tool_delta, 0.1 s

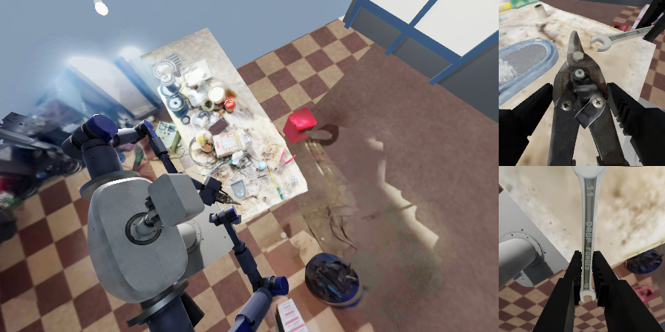R -105 1104 -18, 11 99 1, 99 -11 -6, 10. L -146 1122 96, 71 62 -32, -41 -1 -91, 51. Camera 1144, 1 97 25, 100 -1 0

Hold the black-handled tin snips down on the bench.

R501497502499499507490 L500500500500500500459
